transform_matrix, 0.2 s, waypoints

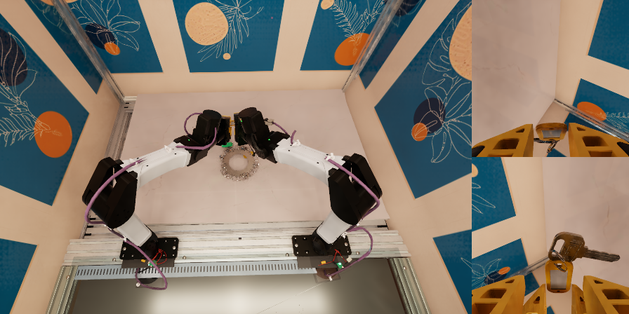R 409 -16 195, 79 36 -50, -53 -1 -85, 40. L 412 18 186, 78 -41 -47, 53 2 85, 21. Camera -114 -10 849, 50 0 -87, -2 -100 -1
right matrix: 0.311 -0.528 0.790 0.409 -0.934 -0.014 0.358 -0.016 -0.178 -0.849 -0.497 0.195; gripper: 0.040
left matrix: 0.340 0.526 0.779 0.412 0.912 0.017 -0.410 0.018 -0.229 0.850 -0.474 0.186; gripper: 0.021

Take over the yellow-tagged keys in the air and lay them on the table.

right matrix: 0.303 -0.533 0.790 0.394 -0.938 -0.022 0.345 -0.058 -0.167 -0.846 -0.507 0.201
left gripper: 0.008
